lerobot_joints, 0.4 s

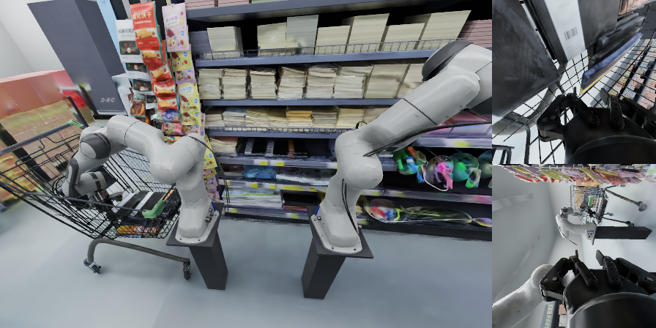R joints -99 35 52 -137 17 79 120, 233 -339 195, -32 95 0, 0 0 -100, 48. L joints 76 69 5 -77 18 105 -80, 0 821 -145, -47 -54 -70, -34 -62 71, 60. Camera -526 -7 689, 80 11 -58, 10 -99 -6
{"right_j1.pos": -98.9, "right_j2.pos": 34.9, "right_j3.pos": 52.2, "right_j4.pos": -137.0, "right_j5.pos": 17.2, "right_j6.pos": 78.7, "right_j7.pos": 120.1, "right_grip.pos": 54, "left_j1.pos": 76.2, "left_j2.pos": 69.0, "left_j3.pos": 4.7, "left_j4.pos": -77.0, "left_j5.pos": 17.5, "left_j6.pos": 105.2, "left_j7.pos": -80.5, "left_grip.pos": 68}

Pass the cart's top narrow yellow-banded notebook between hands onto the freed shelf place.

{"right_j1.pos": -98.9, "right_j2.pos": 34.9, "right_j3.pos": 52.2, "right_j4.pos": -137.0, "right_j5.pos": 17.2, "right_j6.pos": 78.7, "right_j7.pos": 120.2, "right_grip.pos": 54, "left_j1.pos": 75.4, "left_j2.pos": 71.3, "left_j3.pos": 5.2, "left_j4.pos": -75.2, "left_j5.pos": 17.9, "left_j6.pos": 105.4, "left_j7.pos": -81.3, "left_grip.pos": 69}
